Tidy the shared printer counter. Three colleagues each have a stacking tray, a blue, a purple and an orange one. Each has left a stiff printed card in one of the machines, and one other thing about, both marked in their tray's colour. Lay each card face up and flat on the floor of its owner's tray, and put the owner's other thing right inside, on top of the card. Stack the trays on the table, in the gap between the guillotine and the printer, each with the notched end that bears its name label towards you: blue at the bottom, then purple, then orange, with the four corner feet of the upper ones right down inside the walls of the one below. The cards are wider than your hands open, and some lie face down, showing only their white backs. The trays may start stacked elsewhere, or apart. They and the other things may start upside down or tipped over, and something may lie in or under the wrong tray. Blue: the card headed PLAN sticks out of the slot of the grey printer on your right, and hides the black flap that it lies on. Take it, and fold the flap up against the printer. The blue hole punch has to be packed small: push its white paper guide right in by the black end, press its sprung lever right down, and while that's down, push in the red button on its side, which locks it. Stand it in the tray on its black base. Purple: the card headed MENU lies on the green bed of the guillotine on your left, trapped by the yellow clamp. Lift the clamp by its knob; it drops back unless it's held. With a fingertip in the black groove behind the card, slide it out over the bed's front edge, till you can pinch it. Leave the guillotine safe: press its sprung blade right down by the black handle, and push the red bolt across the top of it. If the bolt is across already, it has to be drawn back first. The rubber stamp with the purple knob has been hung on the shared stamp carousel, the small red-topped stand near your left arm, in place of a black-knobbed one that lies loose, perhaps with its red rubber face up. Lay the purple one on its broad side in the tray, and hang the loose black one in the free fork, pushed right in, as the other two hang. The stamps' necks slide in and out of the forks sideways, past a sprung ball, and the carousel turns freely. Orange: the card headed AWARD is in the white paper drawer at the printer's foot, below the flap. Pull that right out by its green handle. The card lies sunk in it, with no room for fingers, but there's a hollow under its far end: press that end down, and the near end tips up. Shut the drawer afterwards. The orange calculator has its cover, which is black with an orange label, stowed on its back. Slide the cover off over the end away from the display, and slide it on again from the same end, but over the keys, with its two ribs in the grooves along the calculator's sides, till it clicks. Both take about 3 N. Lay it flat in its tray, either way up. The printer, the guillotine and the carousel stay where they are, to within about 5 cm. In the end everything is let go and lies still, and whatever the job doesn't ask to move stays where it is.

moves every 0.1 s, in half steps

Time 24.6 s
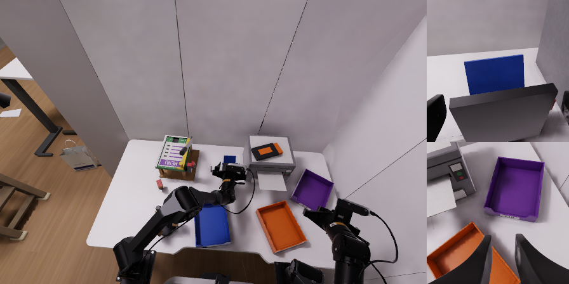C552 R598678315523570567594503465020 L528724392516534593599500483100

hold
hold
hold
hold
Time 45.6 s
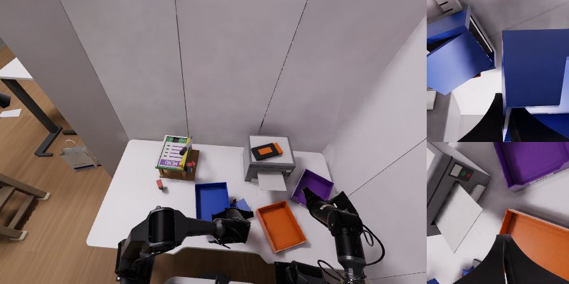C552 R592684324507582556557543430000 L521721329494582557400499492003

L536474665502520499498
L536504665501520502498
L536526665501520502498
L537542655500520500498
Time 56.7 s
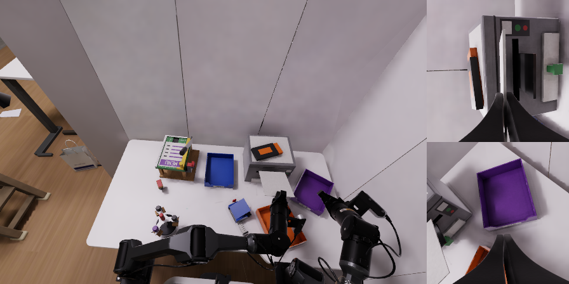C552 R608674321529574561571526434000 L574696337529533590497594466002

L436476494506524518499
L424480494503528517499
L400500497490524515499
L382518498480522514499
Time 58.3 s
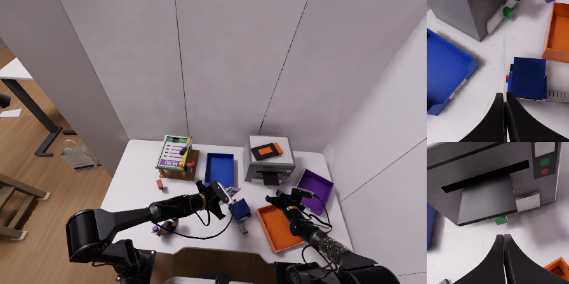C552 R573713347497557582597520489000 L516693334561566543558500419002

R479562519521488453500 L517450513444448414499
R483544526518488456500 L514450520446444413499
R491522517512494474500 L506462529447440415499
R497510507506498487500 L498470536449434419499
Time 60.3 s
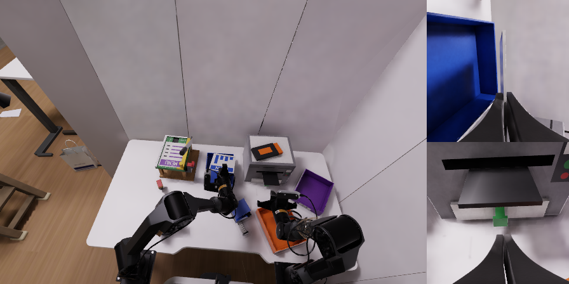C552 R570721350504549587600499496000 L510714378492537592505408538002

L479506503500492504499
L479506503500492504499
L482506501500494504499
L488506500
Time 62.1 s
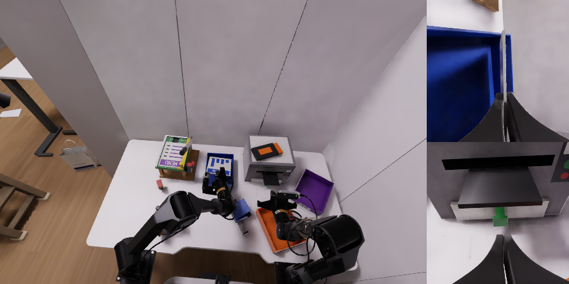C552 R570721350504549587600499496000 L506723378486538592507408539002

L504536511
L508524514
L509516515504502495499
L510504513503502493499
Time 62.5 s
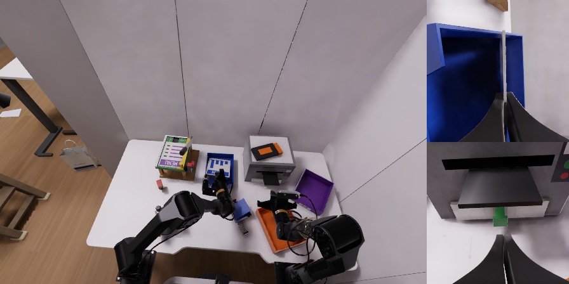C552 R570721350504549587600499496000 L506728380486537592507408538002

L510502508
L508500505
L509500504
L509500504501502497529
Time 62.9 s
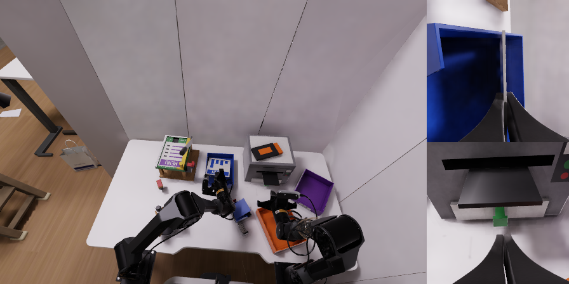C552 R570721350504549587600499496000 L506728380486536592506407537002

L509500504501502497529
L508500502501502497519
L507498500
L505498501
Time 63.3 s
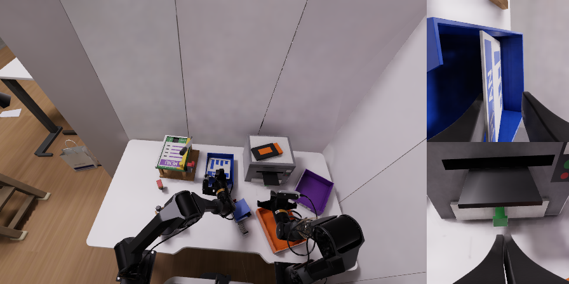C552 R570721350504549587600499496000 L507728381487536592506407537030

L504498500
hold
L502508487494500501500
L500516477489500502500
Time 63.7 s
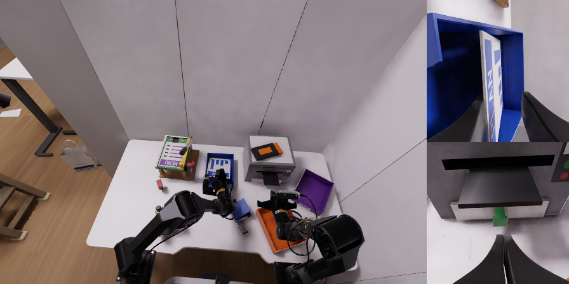C552 R570721350504549587600499496000 L507729380487537592505408538030

L498522466485500502500
L499526456482500501500
L502508452488500503500
L504490451492500502500
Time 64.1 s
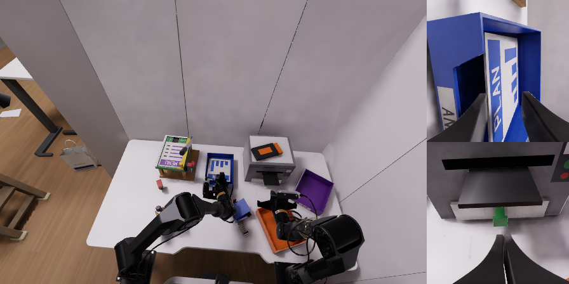C552 R570721350504549587600499496000 L507732375487544589506411545030

L503466447
L502448441
L498444445
L495448452
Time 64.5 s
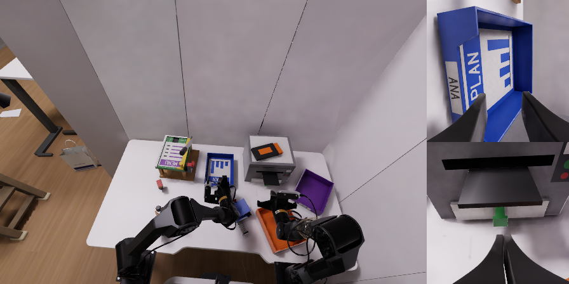C552 R570721350504549587600499496000 L510725367488545589505411546030

L490466468
L487482482
L488492491
L487496494
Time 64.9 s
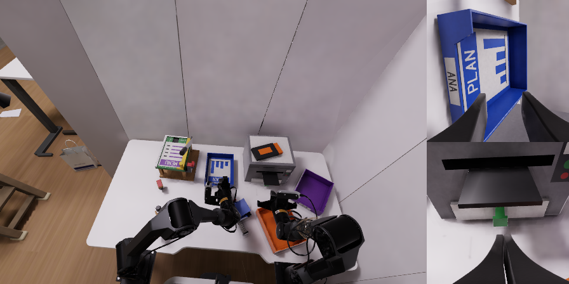C552 R570721350504549587600499496000 L510722365488545589505411546030

L489496493
L489494493
L492496495
L496496498
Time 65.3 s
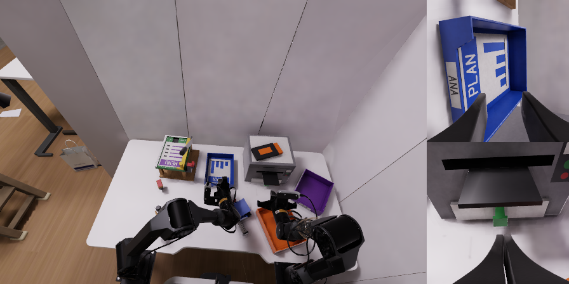C552 R570721350504549587600499496000 L509722364486544589506411546030

hold
hold
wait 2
R501500521
R500502542
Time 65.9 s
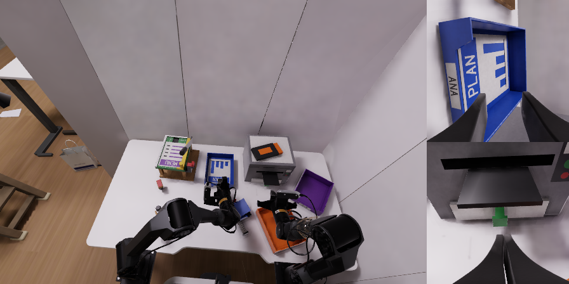C552 R570721351504549587600499496000 L509722364486544589506411545030

R498490552
R496480551
R494464536
R495450526
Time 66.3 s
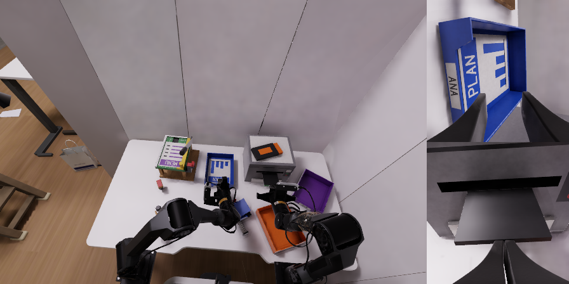C552 R570718358504549587600499496000 L509722364486544589506411545030

R498440527
R502438534
R502442543
R503448547
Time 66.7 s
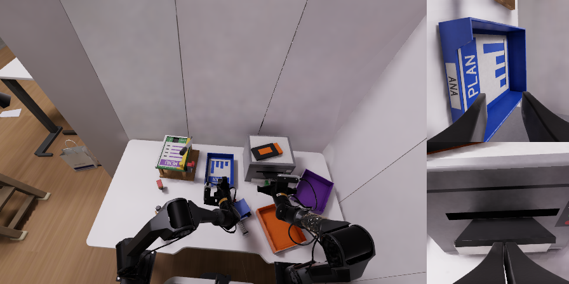C552 R570711363504550586600499496000 L509722364486544589506411545030

R502460543
R502468538
R502474534
R502480534
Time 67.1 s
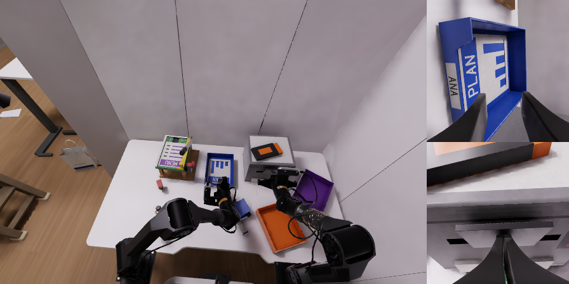C552 R570707369503550587600500496000 L509722364486544589506411545030

R501486525
R502490515
R501492509
R501494506
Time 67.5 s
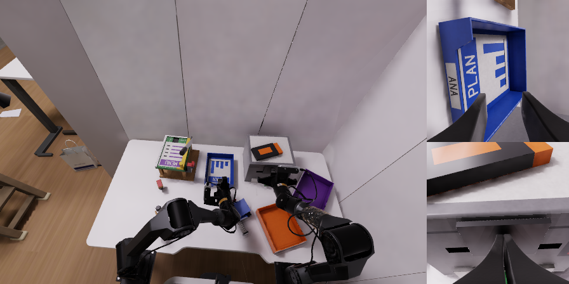C552 R570706370503549587600500496000 L509722364486544589506411545030

R499494505
R500494507
R500494504
R499496503
hold
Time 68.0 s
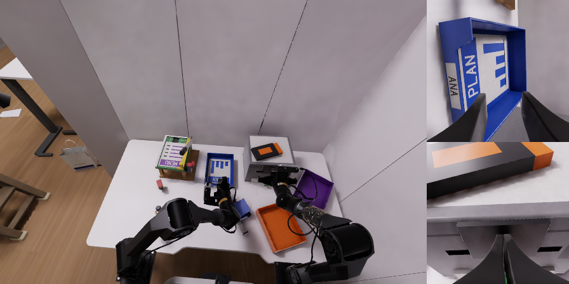C552 R570706371503549587600499497000 L509722364486544589506411545030

hold
R498498473 L514506473501522518470
R497500444 L530510445504544535470
R461510430493496520500 L549516415505570555485
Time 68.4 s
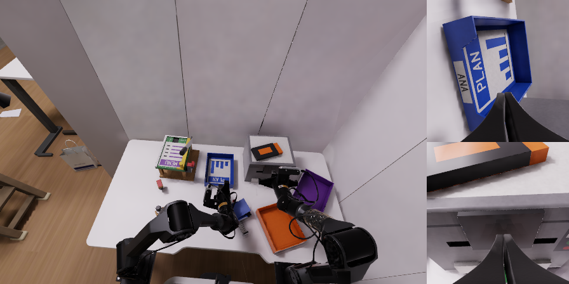C552 R570706367503550587600500497000 L510722359493542590523413543000

R425518433484492540500 L564518397507586566500
R385528452467492562500 L572522390506594573500
R362540464452492575500 L572524387507596575500
R366540466444498571500 L571524385507596575500
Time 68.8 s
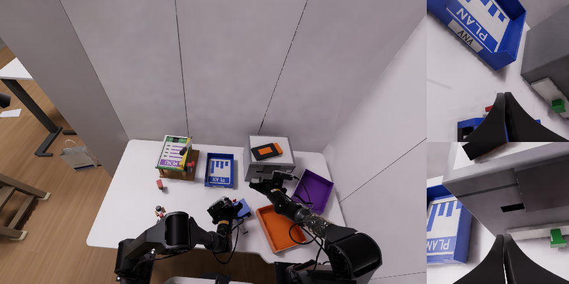C552 R553709360482561577595532497000 L523724342522542588572432515000

R381542461439504562500 L569524385507596575500
R401542452434508546500 L568524383506596576500
R413542445430514539500 L567526381507596578500
R432544433419528528500 L564526380507596575500
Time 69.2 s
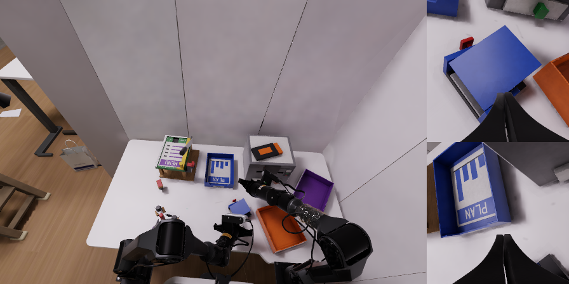C552 R537714355466577554581553476000 L535728323545555571589469468000

R445546423412534517500 L562528381506594573500
R473544420414548500500 L553520401504576558500
R496538419417554486500 L542514422502558546500
R522528428427564471500 L524508455499532526500
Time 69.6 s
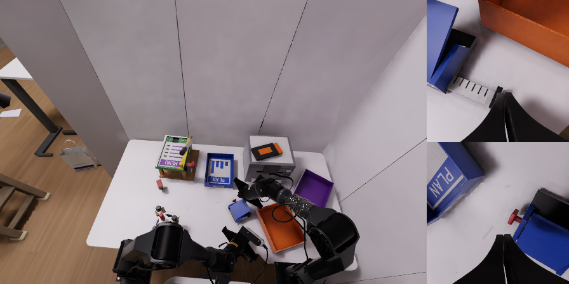C552 R533720345474594522568534435000 L544732307549569553574499433000

R539518437437568461500 L513504476497516511500
R541510452455558459500 L509502488497506502500
R540504462469548463500 L509500492
R527502475483526475500 L509500492495502499500
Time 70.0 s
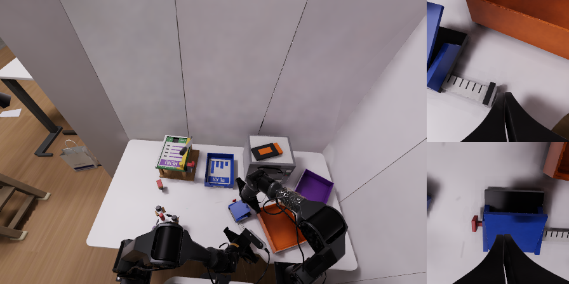C552 R538721340494600505548507413000 L544733306549570552571502430000

R518504483492512486500 L509500492493502497500
R509506488496504493500 L508498493
R506506490497500495500 L505498497
R504506488497500495500 L504498500
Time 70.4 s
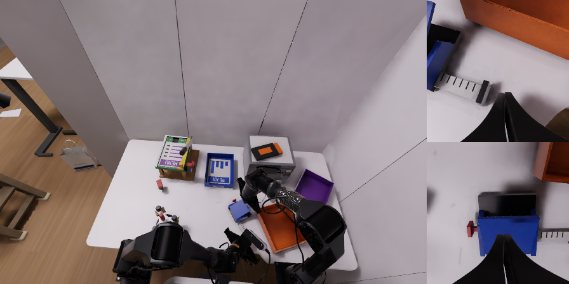C552 R539721339498600503544503410000 L545733305550571549570500429000

R504506488497500495500
R504506491
R504506491
R503504493
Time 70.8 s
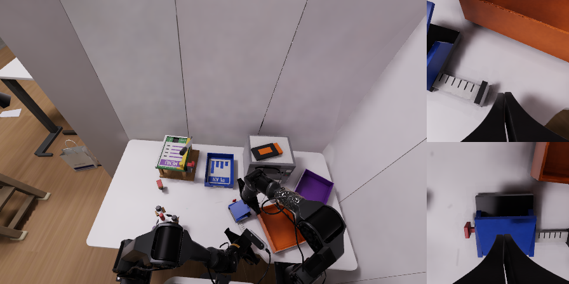C552 R539721339500600502544502410000 L545733305550571549570499429000

R501502495
hold
hold
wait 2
R497522499
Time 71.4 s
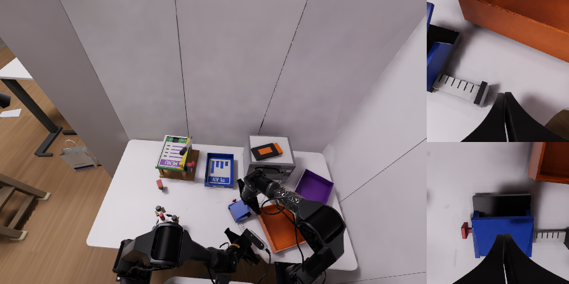C552 R540722338501600501544501410000 L545733305550571549570499429000

R493544497
R497552502 L499520505
R499546510 L499540510
R504538514 L492544521
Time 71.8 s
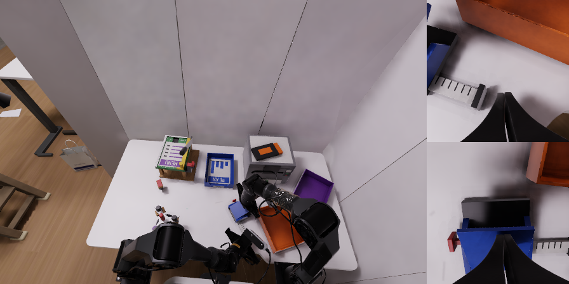C552 R540729336502600500544499410000 L546733305552570549570498429000

R508534516 L482540532
R513542513 L473526541
R514546512 L468520545
R514544512 L469516542
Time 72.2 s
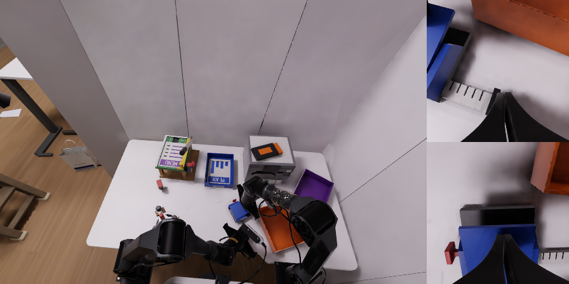C552 R541733337501600500544500410000 L545737310552570548570498428000

R514542512 L468512545
R513532513 L468510545
R512522512 L467510543502498503500
R511518510 L471510541
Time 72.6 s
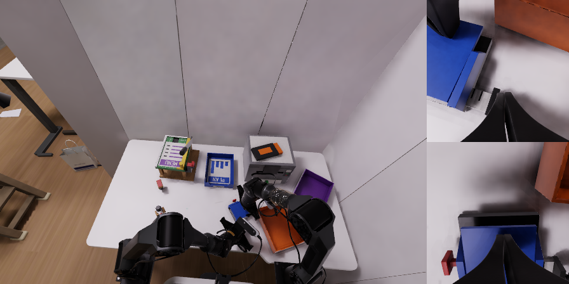C552 R541736338501600501544500410000 L541737317552570548569498428000

R510518508 L470510539
R510518508 L476508526
R510518508 L481508516
R510518508 L485508506
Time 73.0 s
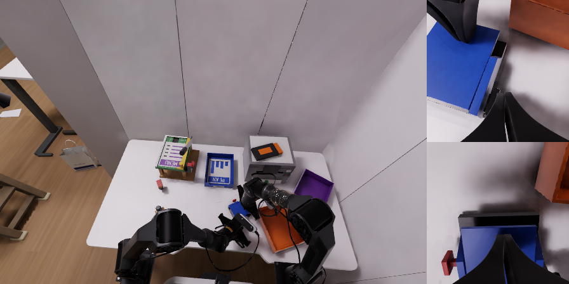C552 R541736338501600501544500410000 L540738321552570548569498428000

R510518508 L485508506
R510518508 L485508506
R510518508 L485508506
R510518508 L487508505
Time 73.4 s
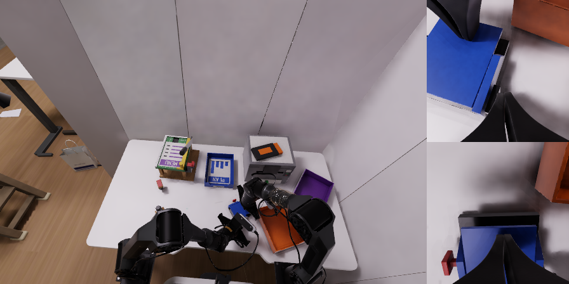C552 R541736338501600501544500410000 L539738321552571548569499428000

R510518508 L490506503
R510518508 L493504504
R510518508 L495504503
R510518508 L495504503
R510518508 L495502503
R510518508 L495502503
R510518508 L497502502
R510518508 L498502504
R511518507
R511518507
R510518508 L506494487
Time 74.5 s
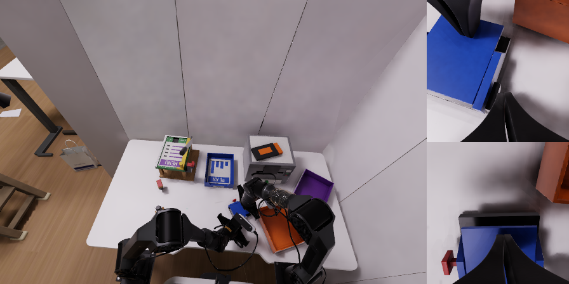C552 R541736338501600501544501410000 L539738321552571548569499428000

R510518508 L513486471
R511518507 L510450471
R510518506 L511414475
R510518506 L478388490512506493500
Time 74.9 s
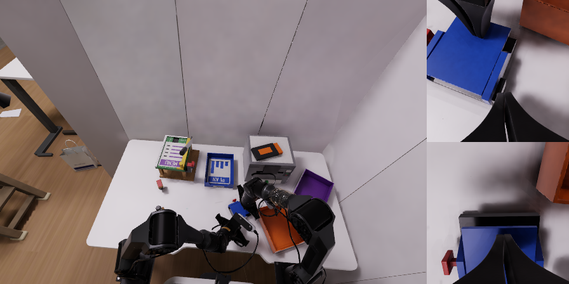C552 R541736338501600501544501410000 L535732321547571551573501431000

R510518506 L443382499521510488500
R510518506 L418386514533516481500
R510518506 L411384527541520475500
R510518506 L449388547545526471500
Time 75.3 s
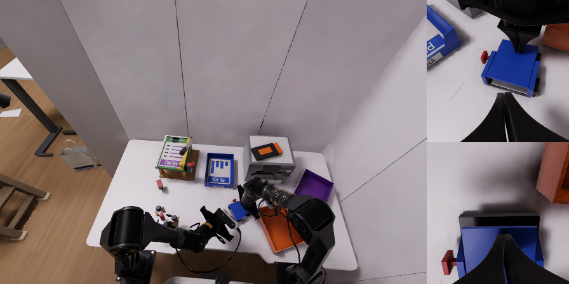C552 R541736338501600501544501410000 L519715325555558560569508428000

R511518507 L487394561546530468500
R510518506 L525410562543538470500
R510518506 L544422555537544473500
R510518506 L547444535529550478500
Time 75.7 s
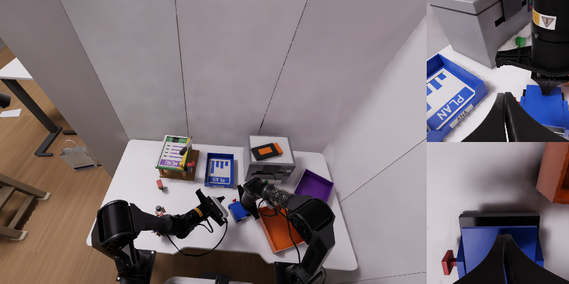C552 R541736338501600501544501410000 L518702337571536560559516421000

R510518506 L541466522522554482500
R510518506 L530492503510558489500
R510518506 L519506489501560495500
R510518506 L519526484491564501500
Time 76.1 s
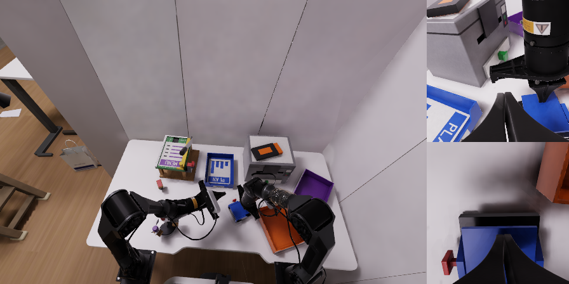C552 R541736338501600501544501410000 L519702340585530543539516410000

R510518506 L519542489487566505500
R510518506 L541564510483564510500
R510518506 L558580531480562514500
R510518506 L563590544483548519500
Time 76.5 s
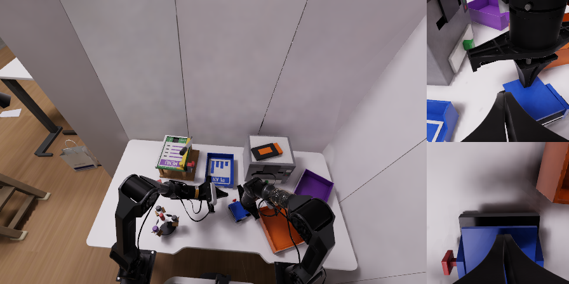C552 R541736338501600501544501410000 L523713342593536510508506401000

R510518506 L561592547487538522500
R510518506 L545582532496524516500
R510518506 L528572520500514512500
R510518506 L517562506504508507500
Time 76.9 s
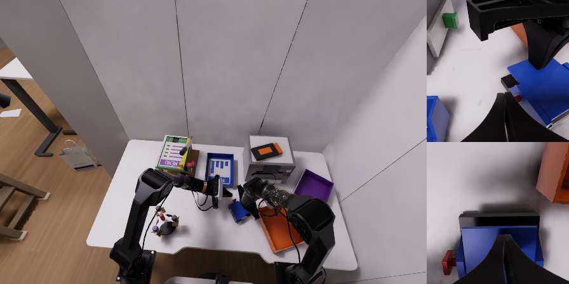C552 R541736338501600501544501410000 L530728347590543492493497400000

R510518506 L517554501508506505500
R510518506 L518534494508506502500
R510518506 L523514488509504499500
R510518506 L527500484509504499500
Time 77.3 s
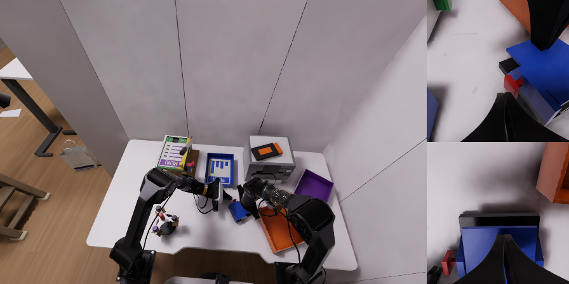C552 R541736338501600501544501410000 L530736347589545491492497400000

R510518506 L526496477507504500500
R510518506 L524498474505504501500
R510518506 L523498472505504501500
R510518506 L521498476507506503500
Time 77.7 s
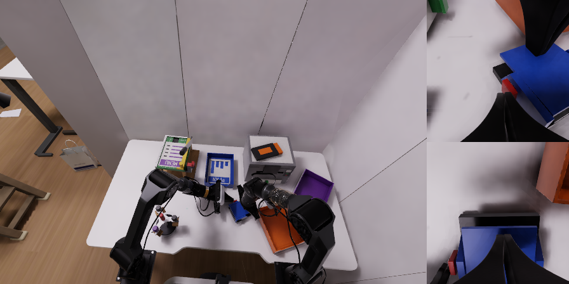C552 R541736338501600501544501410000 L532736345589544492493496400000

R509518507 L518496483508506502500
R510518508 L517496485508506502500
R510518506 L517496485508508502500
R510518506 L517496485507508503500
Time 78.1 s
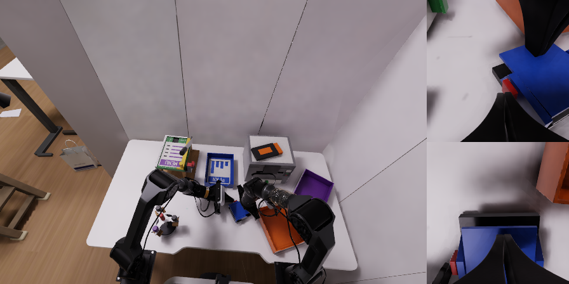C552 R541736338501600501544501410000 L532736344589544493494496400000

R510518506 L517496485507508503500
R510518506 L507490500505508501500
R510518506 L499486517504508500500
R510494506 L493456520503506498500
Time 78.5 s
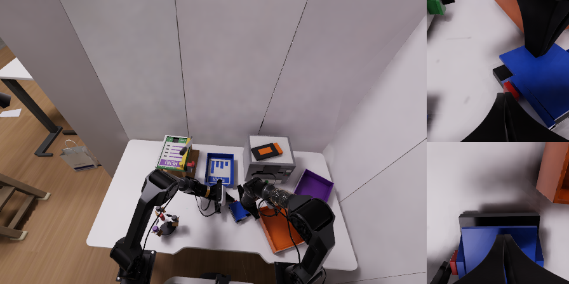C552 R541736338500600501544501410000 L532735344588547491490499400000

R510472506 L491428524
R510448506 L492422526
R509430507 L490430527
R503426510 L491458524
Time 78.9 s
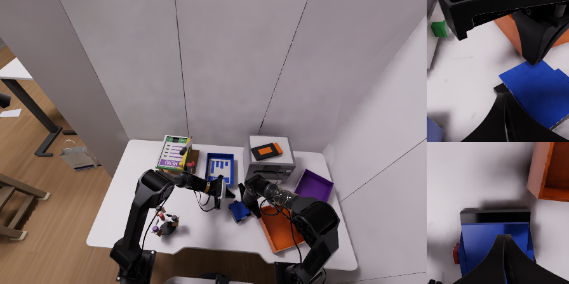C552 R542731337502600500544499410000 L532726345588546489487500401000

R499432510 L492478521
R498456508 L493488520
R498474508 L495490519
R498484508 L496490521
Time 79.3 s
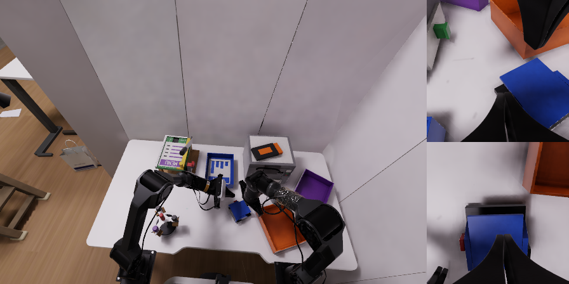C552 R543724338502600500544499410000 L532724345588546489488500401000

R496486509 L495490519
R496486509 L496492516
R496486509 L497494511
R498488508 L500496504
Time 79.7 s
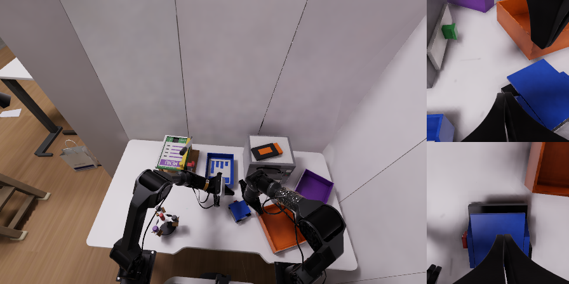C552 R542723338502600501544500410000 L531723347589545491490500401000

R499494505
R499496503
hold
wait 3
L499480517506494499500
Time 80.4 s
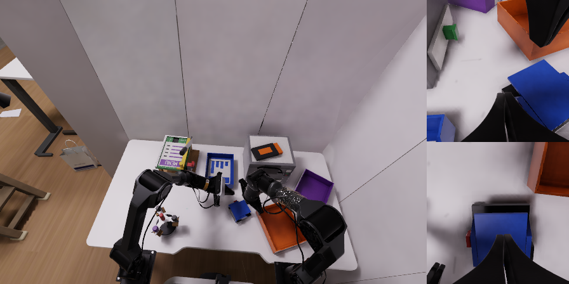C552 R542723339501600502544501410000 L531723348589545491490500401000

L496458533513488499500
L486420559524474497500
L477392579532464495500
L464374584535458493500
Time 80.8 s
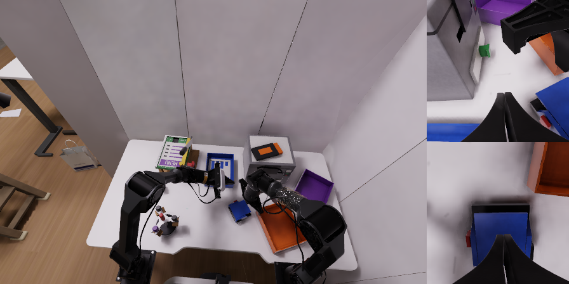C552 R542723339501600502544501410000 L530708357590542509503515401000

L454366583536456495500
R499506498506468499540 L443364572534454494500
R498512497515438498540 L433364563529452494500
R492518495525402495540 L423366551526452494500
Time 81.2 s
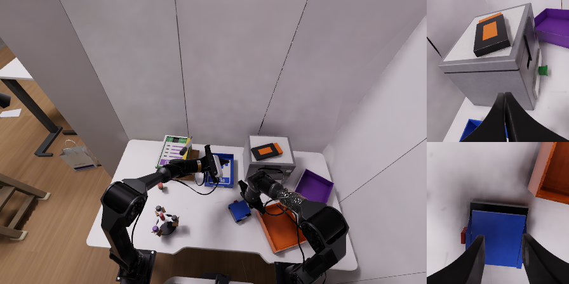C552 R542723338501600504560503420039 L522683369586533539527534410000

R491522496533382492540 L415368541525452492500
R484520493535370488540 L407372528523454491500
R482518490537368487537 L401374517520454490500
R477516486536368486521 L393380503517454490500
